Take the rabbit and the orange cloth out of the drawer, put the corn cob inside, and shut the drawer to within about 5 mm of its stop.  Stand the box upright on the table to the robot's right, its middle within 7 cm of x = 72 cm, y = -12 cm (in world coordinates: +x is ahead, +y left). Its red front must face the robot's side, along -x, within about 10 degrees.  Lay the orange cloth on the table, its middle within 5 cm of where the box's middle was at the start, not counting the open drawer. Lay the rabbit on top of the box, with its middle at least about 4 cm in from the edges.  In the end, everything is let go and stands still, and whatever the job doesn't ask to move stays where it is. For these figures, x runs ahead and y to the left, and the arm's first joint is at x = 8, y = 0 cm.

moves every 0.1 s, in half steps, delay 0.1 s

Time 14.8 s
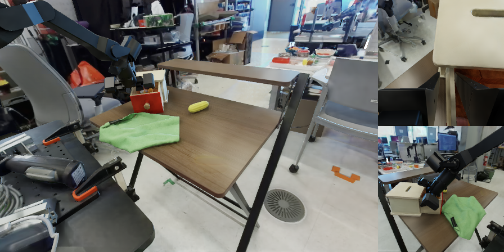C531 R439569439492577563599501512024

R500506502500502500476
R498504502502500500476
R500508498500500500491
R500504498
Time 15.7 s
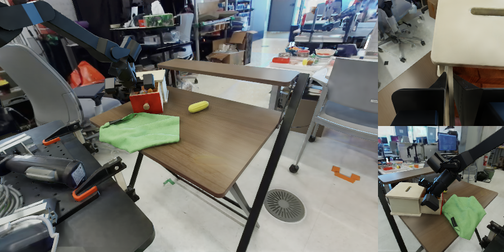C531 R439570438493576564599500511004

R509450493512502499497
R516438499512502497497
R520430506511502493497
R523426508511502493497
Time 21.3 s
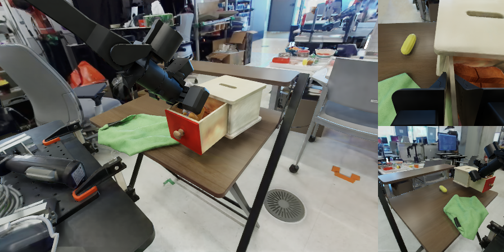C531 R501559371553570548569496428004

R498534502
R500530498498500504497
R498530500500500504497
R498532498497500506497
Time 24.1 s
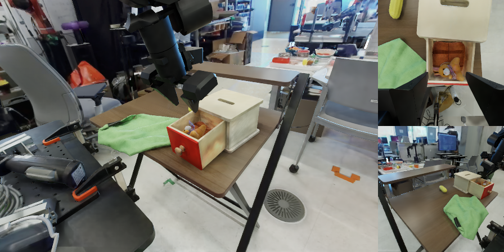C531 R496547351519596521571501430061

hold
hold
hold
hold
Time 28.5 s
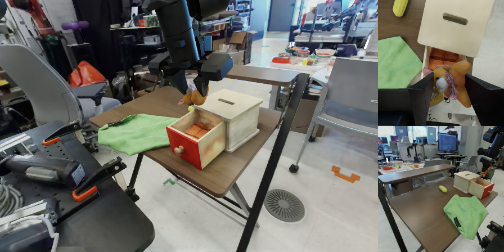C531 R503543355519596519581496442041

R566514552528508480500
R575514561532508477500
R579508563534508475500
R571504561534506477500
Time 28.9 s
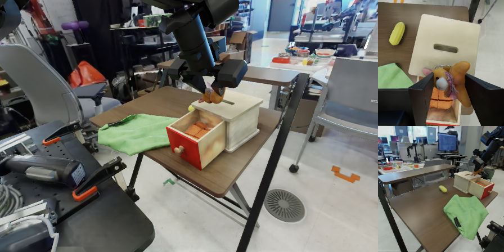C531 R516547365533588535577497436041

R560500552532504481500
R545496540526502484500
R526496524515500489500
R511498509506500497500
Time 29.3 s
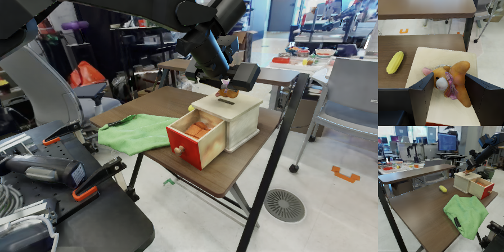C531 R528547375545574550574500433041

hold
hold
hold
hold
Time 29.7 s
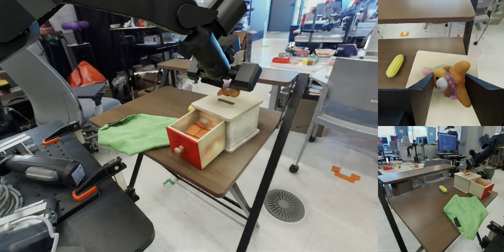C531 R528547375545573551574500433041

R500508502
R500520500
R500518498
R498516500
R502504500500500500526
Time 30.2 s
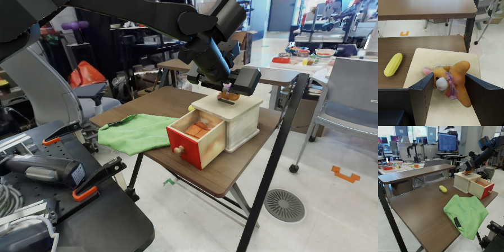C531 R528550375545573551574500433041

R500502498500500500526
R500500498500500500516
hold
hold
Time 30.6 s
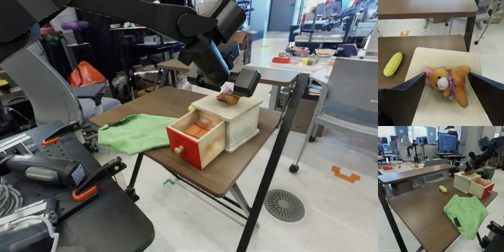C531 R528550375545573551575501433064

hold
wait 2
R493488491
R484478482
R471462469
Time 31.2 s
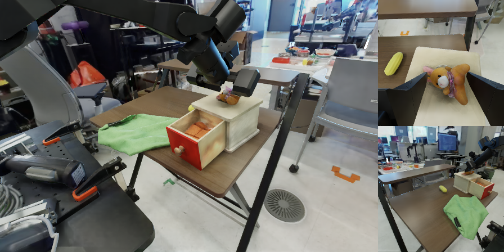C531 R526549374545574551574501433064

R461456460
R463460461
R467468465
R480484480
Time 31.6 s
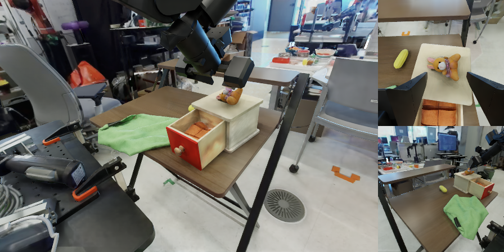C531 R520541367545573551574501433064

R495494493
R500500502
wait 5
R498502498502506504500
R496508496503512512500
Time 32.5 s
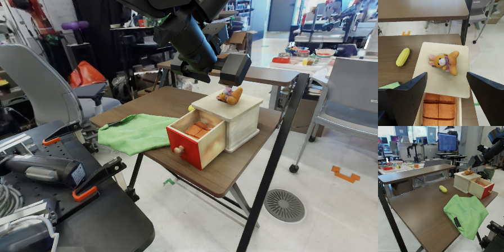C531 R518540365545573551574501433064

R494514495504518518500
R495516493506524523500
R491520493506530527500
R491522489505536531500
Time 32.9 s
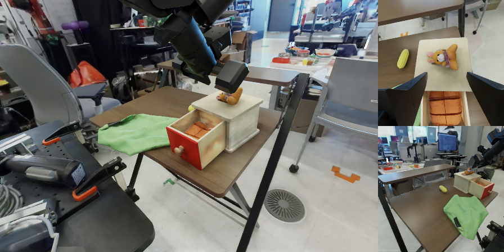C531 R517543364542578546561514422064

R489524489507540533500
R485524489507542533500
R483524486505546533500
R483524484503548534500
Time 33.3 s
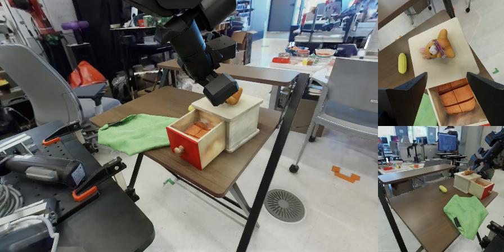C531 R514547362536586537531527409064

R481526484503550534500
R479524484503552532500
R480522482501554530500
R479520484499554528500
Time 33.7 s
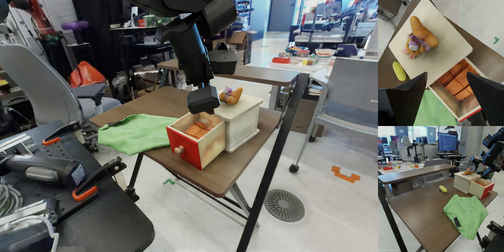C531 R510551359527593526490530405064

R480518482498550526500
R477514484498548522500
R477514484496546520500
R479512486496542518500
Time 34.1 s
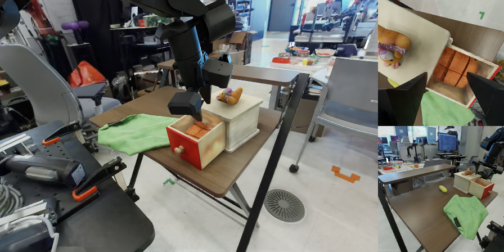C531 R505554356519597515454523414064

R483510486495538516500
R485508487495532512500
R489508491495526510500
R491504493497518506500
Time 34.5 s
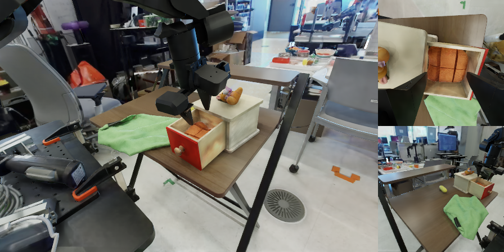C531 R503556353514599508434515426064

R494502497498510504500
R496502498
hold
hold
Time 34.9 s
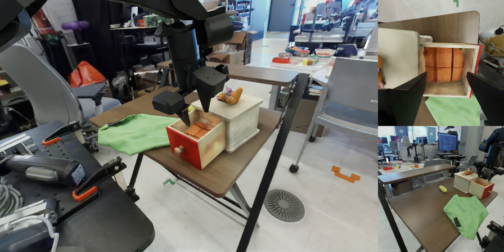C531 R502556353512599506431513429064

hold
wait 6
R504512498500500500491
R508524501500498500492
R508526499
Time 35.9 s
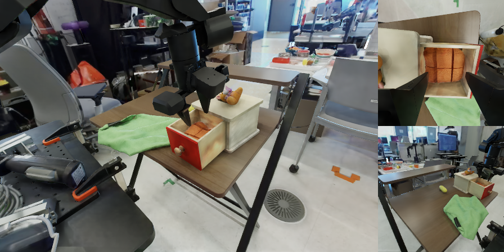C531 R502558353512599506431513429051

R508524499500498500490
R508526499500498500484
R510528499500498500495
R508530499498498502507
